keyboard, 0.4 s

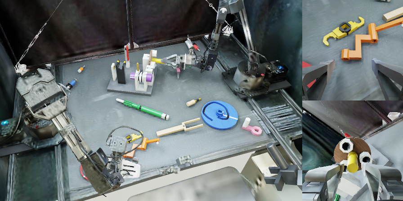R 56 774 953, -99 1 16, 10 81 58, 33. L -97 824 456, 17 62 77, 98 -3 -19, 60. Camera 864, 0 74 67, 100 0 0

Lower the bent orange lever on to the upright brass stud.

R> d21 r3 s4
